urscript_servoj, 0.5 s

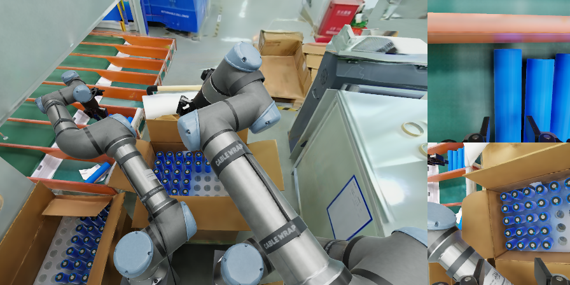R joints -54 -67 -108 -73 108 43, 363 44 531, 12 47 -88, -3 -88 -47, 56. L joints -45 -164 -23 -90 83 46, 727 654 89, 0 -18 -98, -2 -98 18, 42. Camera -124 -67 1063, 62 4 -79, 10 -99 3
servoj([-0.9387, -1.1615, -1.8821, -1.2668, 1.8896, 0.7465]) # right
rq_move(91) # right
servoj([-0.7856, -2.8646, -0.4063, -1.5693, 1.4505, 0.8074]) # left
rq_move(133) # left

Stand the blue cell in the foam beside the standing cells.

servoj([-0.7913, -2.8698, -0.4497, -1.5215, 1.4541, 0.7967]) # left
rq_move(141) # left
